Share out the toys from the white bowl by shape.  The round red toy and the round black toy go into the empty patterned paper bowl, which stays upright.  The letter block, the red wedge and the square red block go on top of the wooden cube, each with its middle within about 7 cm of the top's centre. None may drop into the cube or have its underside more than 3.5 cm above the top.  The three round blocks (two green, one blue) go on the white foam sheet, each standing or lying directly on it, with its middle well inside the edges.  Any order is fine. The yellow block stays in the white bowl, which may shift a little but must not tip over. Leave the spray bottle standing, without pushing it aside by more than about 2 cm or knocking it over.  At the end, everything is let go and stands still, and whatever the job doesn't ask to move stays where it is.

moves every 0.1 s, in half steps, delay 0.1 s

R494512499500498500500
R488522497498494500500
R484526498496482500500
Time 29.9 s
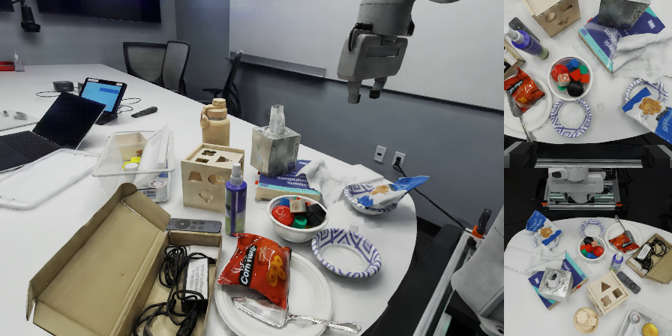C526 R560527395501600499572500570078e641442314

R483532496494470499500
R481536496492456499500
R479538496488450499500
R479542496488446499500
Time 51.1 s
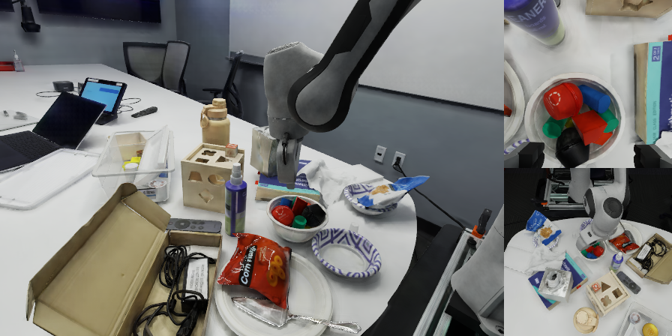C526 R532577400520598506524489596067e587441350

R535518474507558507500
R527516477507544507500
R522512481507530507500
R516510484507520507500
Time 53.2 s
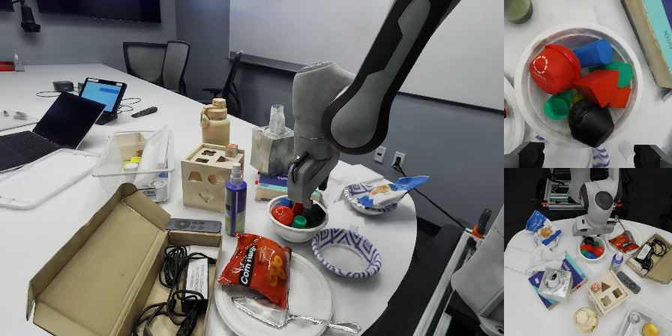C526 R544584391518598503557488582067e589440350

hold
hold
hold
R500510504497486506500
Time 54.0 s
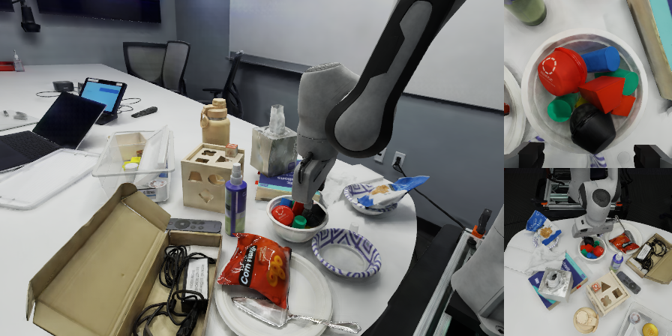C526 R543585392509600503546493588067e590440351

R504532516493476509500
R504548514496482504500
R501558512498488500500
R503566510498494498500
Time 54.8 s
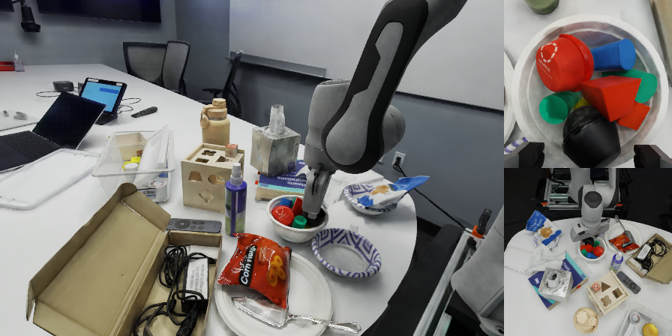C526 R545592392503600502538497593067e584444355

R491546513
R491540513
R495536507
R496532502
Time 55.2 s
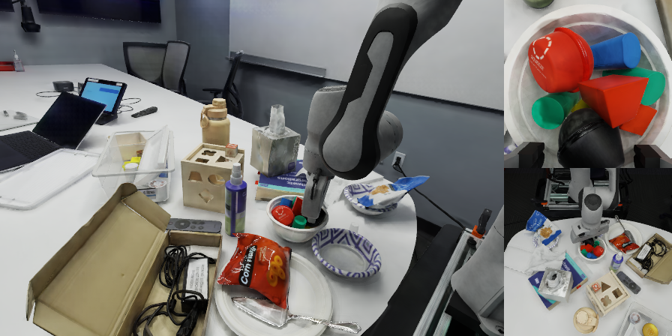C526 R545595392503600502538497593067e581445357

R496528502
R496526504
R497526506
R497526506
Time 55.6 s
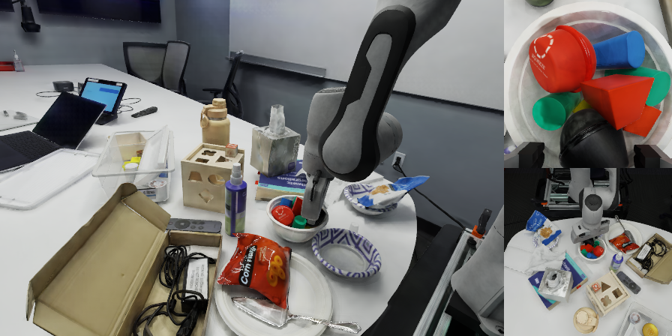C526 R545595392503600502538497593067e580446357

R497526506
R497524508
R497520508
R497514506
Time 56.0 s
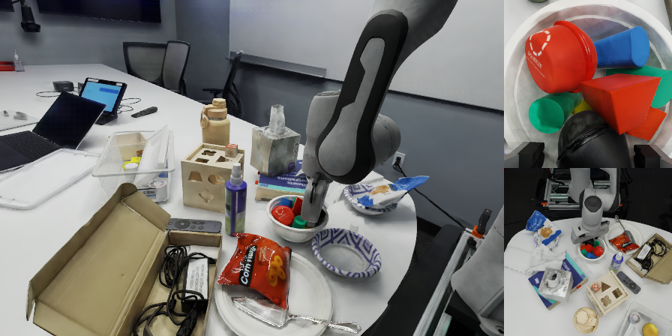C526 R545597392504600501537498593067e578447358

R498506504
hold
R500494498
R502492498
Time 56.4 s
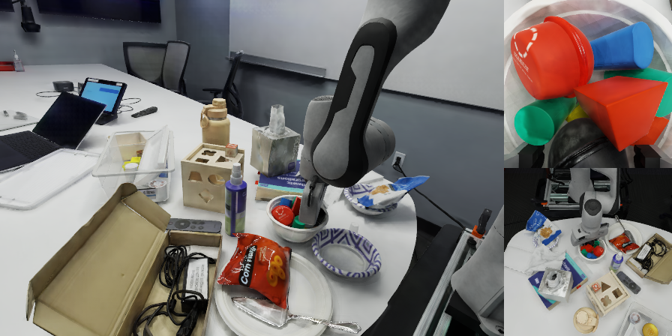C526 R545599393505600501537497593067e576449359

R502492498
R502492498
R502492498
R502492498
R502492498
R502492498
R502492498500500500494
R502494498500500500494
R502494496500500500489
R504496496500500500489
R504498496500500500489
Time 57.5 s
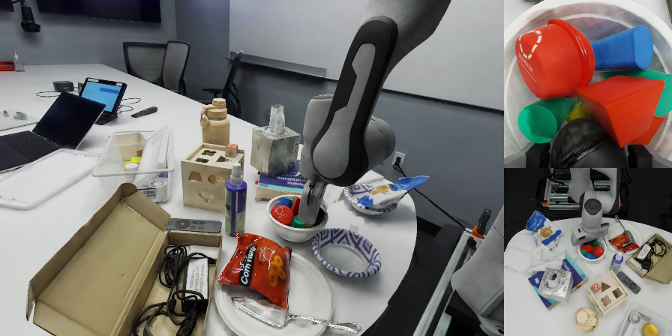C526 R544598393504600501537497593056e577448359

R504500498500500498489
R502500498500500498494
R502502498500500498494
R501486490500500498494
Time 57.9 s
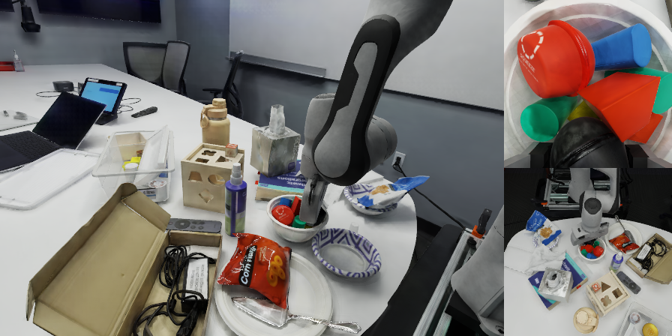C526 R545598393504600501537497593053e577448358

R500472484500500500504
R499454478
R499440474
R497426476
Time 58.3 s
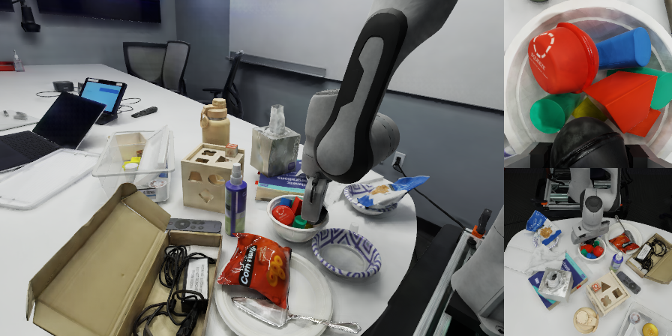C526 R545595392505600502536497593053e580446356

R498416480
R498410486
R501406492
R502430496
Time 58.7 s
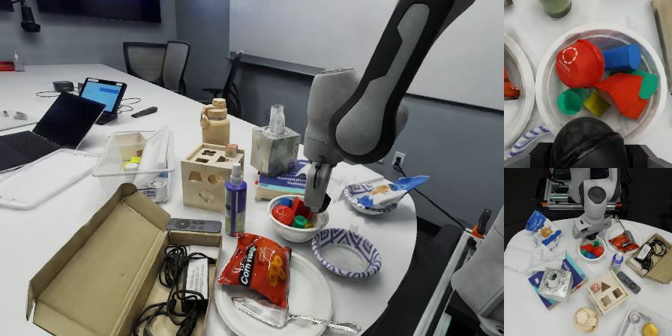C526 R544584389505600501535497593053e591440351

R502456500
R502480500
R502496502
R501504506
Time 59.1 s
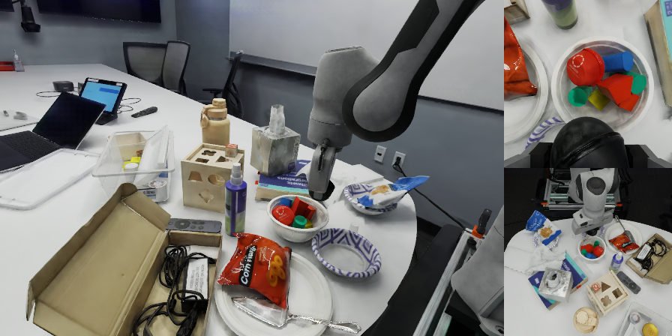C526 R545577388503600500536499593053e603436349

R499502508
R497502508
R497502508
R497502508
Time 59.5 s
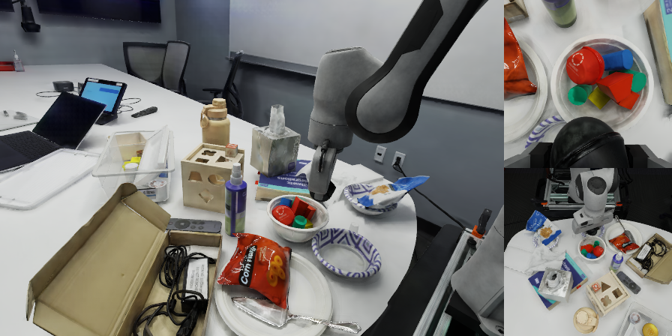C526 R545577388503600501537498593053e603436349

R497502508
R497502508
R497502508
R499504506
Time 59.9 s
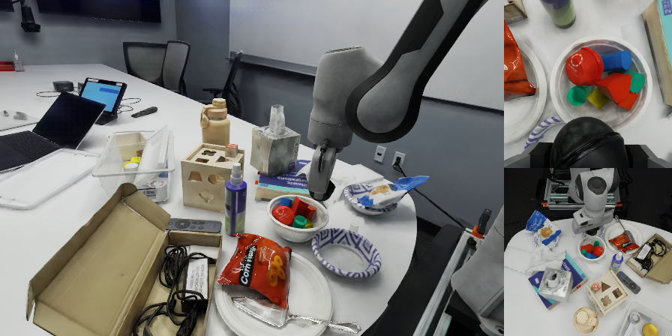C526 R545577388503600501537498593053e603436349

R500504504
R502504504
R502504504
hold
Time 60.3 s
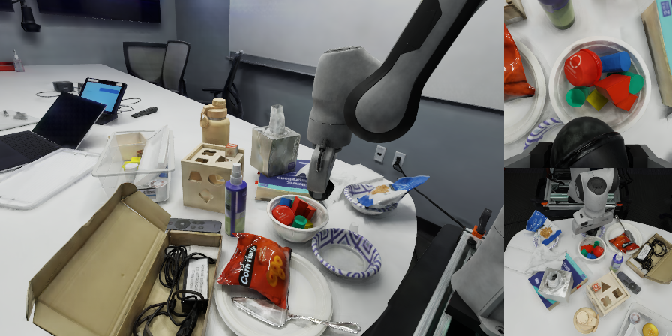C526 R545577389504600501537497593053e603436349

hold
hold
hold
hold
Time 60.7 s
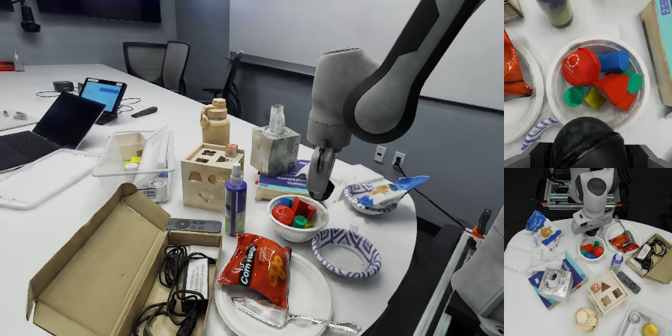C526 R545577389504600501537497593053e602437350

R509504489498500498500
R520510480495502495500
R540524461493504491500
R554538447493508489500
R547534452493506493500
R548542448491510489500
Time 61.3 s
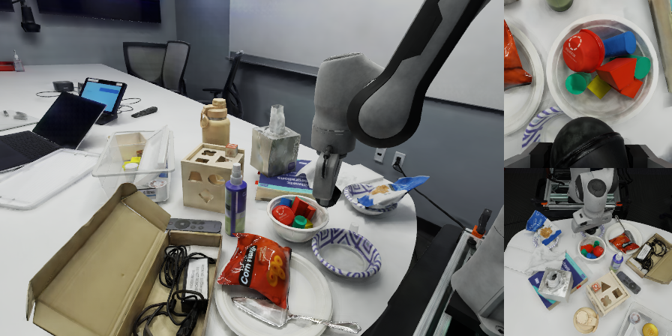C526 R551581384510599498538498592053e601437350

R544550446488512485500
R540552447488514483500
R542564445485516478500
R540570445485514476500
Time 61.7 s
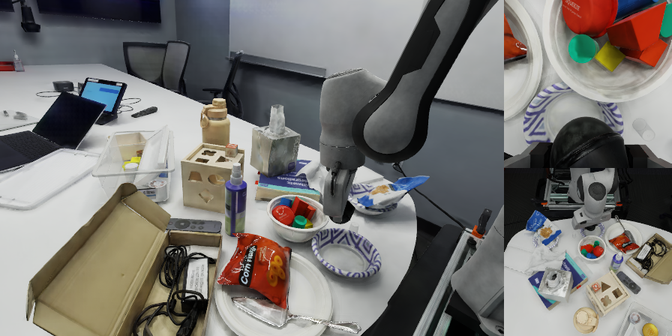C526 R556586379517598493544499590053e596438350

R535566452485512476500
R524564465490506483500
R512556479493504491500
R507550487496502496500
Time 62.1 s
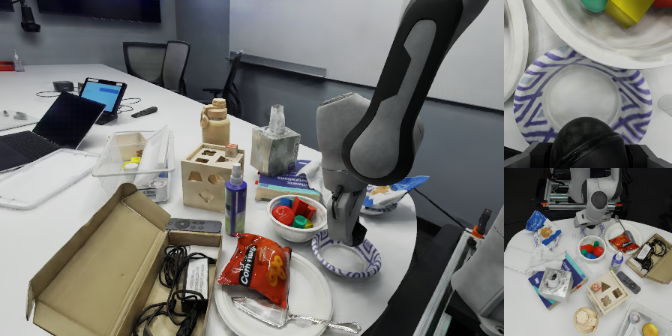C526 R562595371528595486549499587053e585442350

R503542494
R504536498
R504528500
R502524500
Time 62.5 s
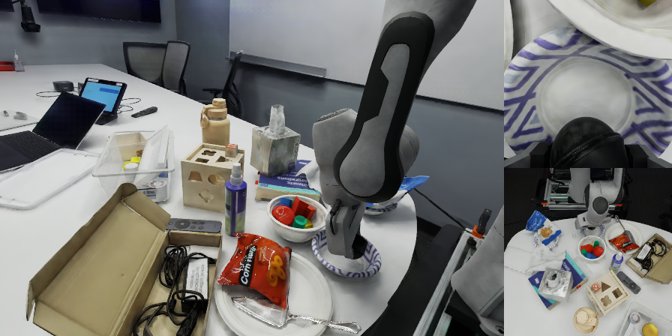C526 R563601369530594484550499587053e577446351

R502522500498500504500
R502522500
R500518500
R500512502
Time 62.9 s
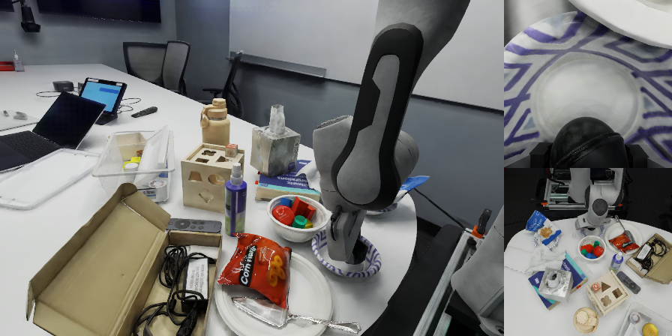C526 R564604369530594483550499587053e574448352

R500508502
R500504504500500504514
R500502502500500504512
R500502504500500504510
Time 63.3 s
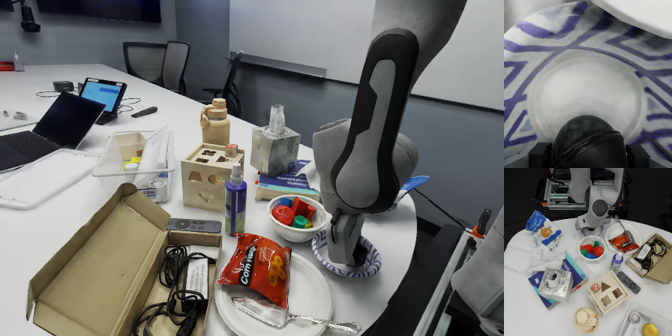C526 R564605368531594483550499587066e573449353

hold
hold
hold
hold
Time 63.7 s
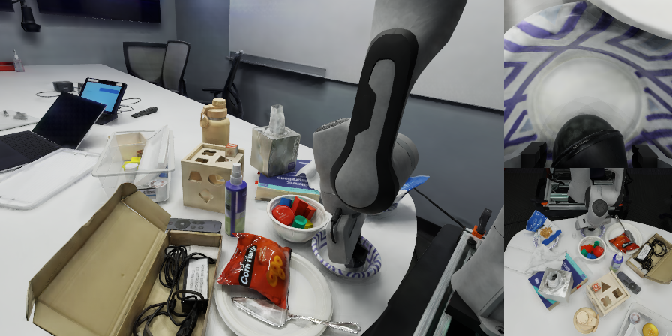C526 R564605369530594483550499587064e573449353

hold
hold
hold
hold
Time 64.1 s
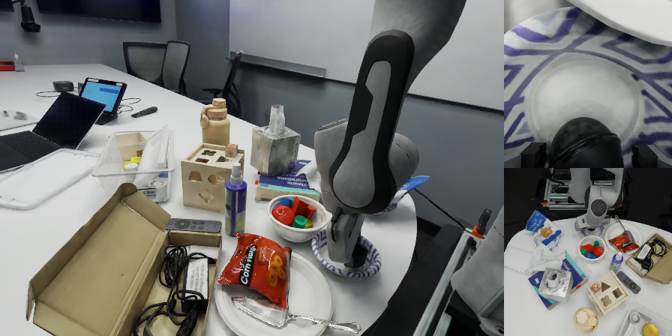C526 R564606369529594483550500587064e572449353

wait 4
R494482503
R489464507
R482444520500506502500
R475424531498510504500
R473422531497526508500
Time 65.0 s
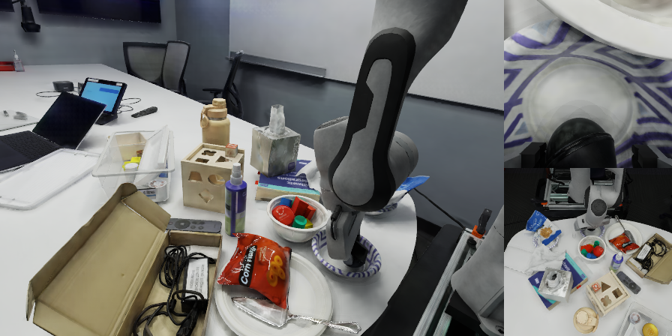C526 R563604371529594484550499587064e574448352

R475426527497540512500
R481434526496548515500
R487442526496554517500
R490446531494556517494
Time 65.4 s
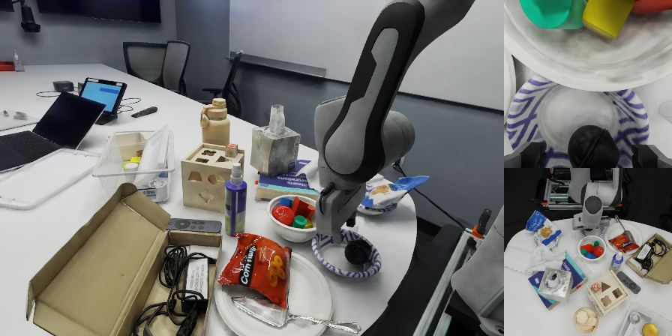C526 R559596377519596480566503575064e583443352

R490446533494558517494
R488446534494556517489
R484448534494556519492
R478450537492556519491
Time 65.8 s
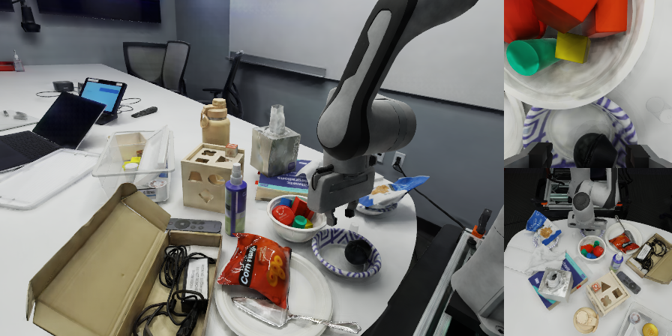C526 R557592382507597477581508558047e588441353

R472452539490556519506
R467456544486554518500
R463458549482554518500
R460464551480554518500
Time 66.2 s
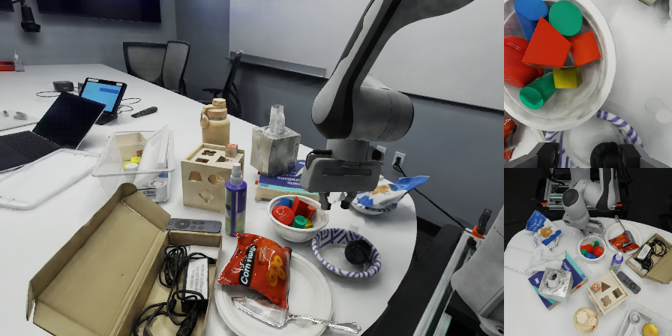C526 R554588388492597475593516534044e592440354

R458468551478552519500
R468476538484538514500
R470484536483538512500
R473490531483538510500
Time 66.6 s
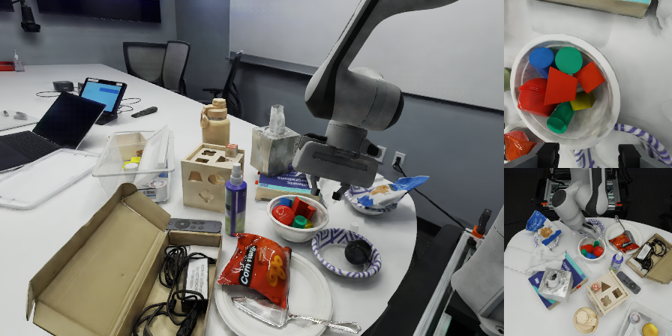C526 R549585394478594472596526510044e593440355

R477494527483532508500
R479496527485524506500
R479498527486520504500
R479498527488518503500
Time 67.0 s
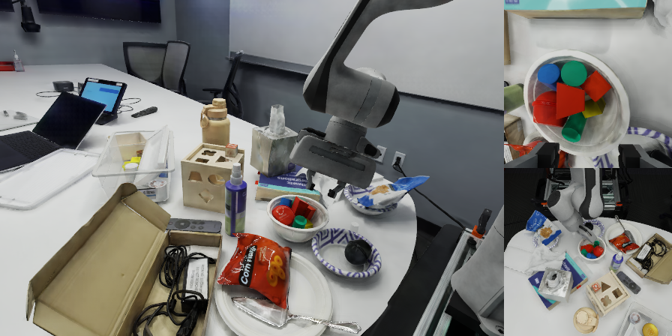C526 R547584397470591471595530496044e592441357

R479498527488518503500
R479498525488516503500
R479498525489516505500
R482496522490514503500
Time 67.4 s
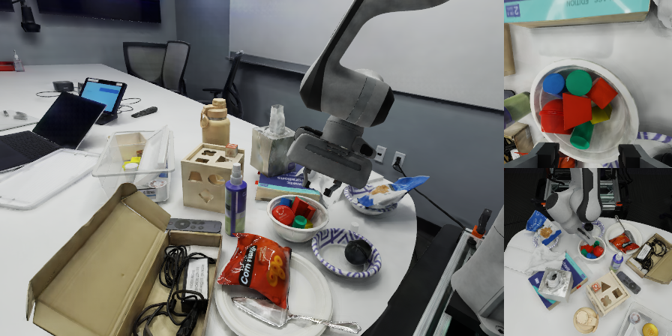C526 R545584399467590471594531489044e591441358

R488496518492510503500
R491494513492508503500
R491494511492506503500
R493494509492506503500
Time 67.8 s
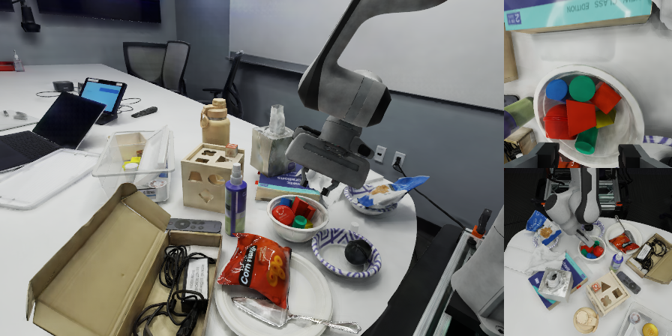C526 R544585400466590472594531486044e590442359

R493494511492504503500
R493494511494504501500
R497496508
hold
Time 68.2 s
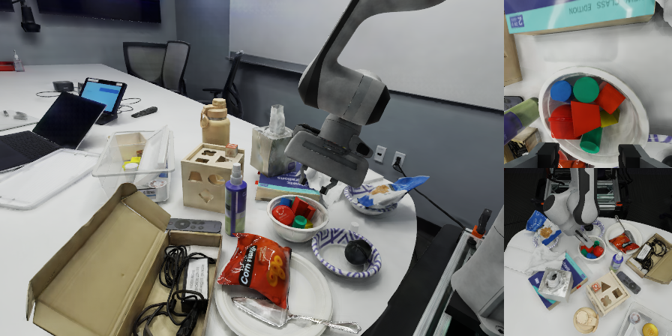C526 R543584401464588470593533483044e590442359

hold
R504502498
hold
hold
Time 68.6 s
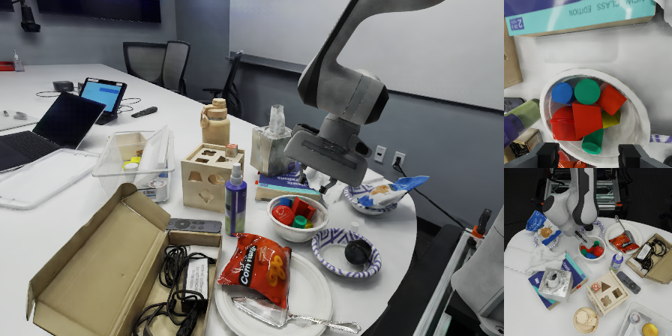C526 R543584402464588469593532482044e590442359

hold
hold
R490518499502502496500
R478536499501502492500
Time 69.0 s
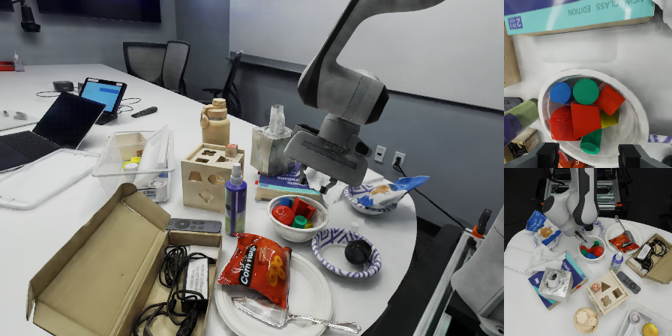C526 R543584402465588469593531483044e589443360

R478536499501502492500
R473546495503502494500
R475548491
R475548489
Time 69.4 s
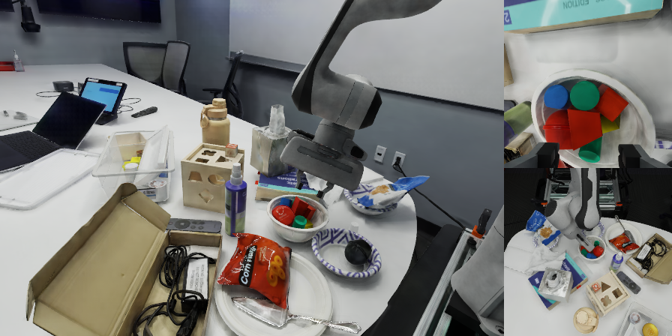C526 R541588401467589468594528482044e585445361

R479542490
R481536492506500501500
R485530496506500503500
R486526498506500503500
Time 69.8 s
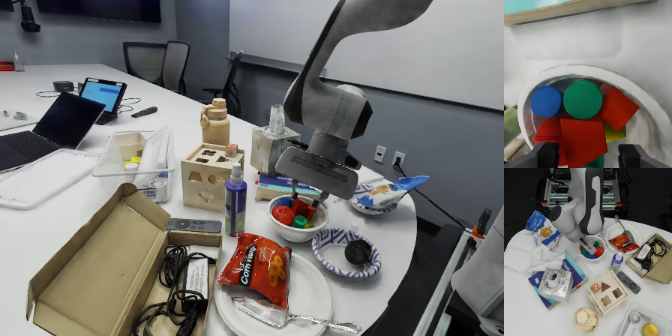C526 R539594399468589467594526481044e579448363

R488524497508500503500
R488518497508498503500
R490512501508498503500
R492508503508500503500
